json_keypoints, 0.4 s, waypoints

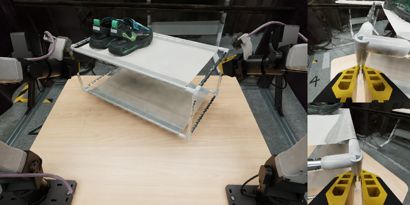R 386 -242 171, 57 71 -41, 77 -64 -4, 7. L 403 295 156, 83 -28 -48, -29 -96 4, 8. Camera -163 -26 548, 69 4 -72, 3 -100 -2
{"right": {"points": [317.4, -327.0, 220.6, 375.6, -233.2, 171.6, 396.4, -250.6, 170.5]}, "left": {"points": [302.8, 327.9, 213.4, 398.7, 281.6, 156.3, 406.7, 308.0, 155.1]}}

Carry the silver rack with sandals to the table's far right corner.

{"right": {"points": [443.2, -422.8, 221.3, 484.9, -318.4, 178.2, 502.7, -327.6, 177.9]}, "left": {"points": [178.3, 154.3, 219.0, 285.0, 166.0, 164.4, 281.1, 185.6, 164.7]}}
